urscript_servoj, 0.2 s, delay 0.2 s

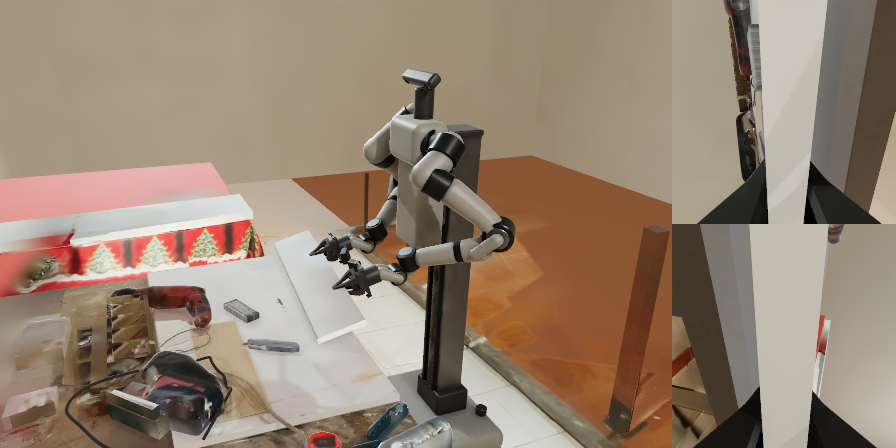R joints 46 49 -28 -136 -80 42 8, 344 -146 40, 96 -6 -28, 28 -2 96, 17. L joints 42 50 -30 -135 -80 37 6, 358 122 41, 96 -6 -29, -29 1 -96, 17. Torso joints 638. Base. Camera 919 1628 836, -33 -88 -34, -94 35 0
servoj([0.8001, 0.8503, -0.4966, -2.3741, -1.3916, 0.7340, 0.1448]) # right
rq_move(208) # right
servoj([0.7340, 0.8721, -0.5224, -2.3534, -1.4008, 0.6415, 0.1105]) # left
rq_move(208) # left
set_torso([0.638])
set_base([0.000, 0.000, 0.0000])

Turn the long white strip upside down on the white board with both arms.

servoj([0.5579, 1.1121, -0.8056, -2.5942, -1.3807, 1.0490, -0.2002]) # right
rq_move(255) # right
servoj([0.5650, 1.0804, -0.7575, -2.5904, -1.4268, 0.9243, -0.2833]) # left
rq_move(255) # left
set_base([0.000, 0.000, -0.0006])
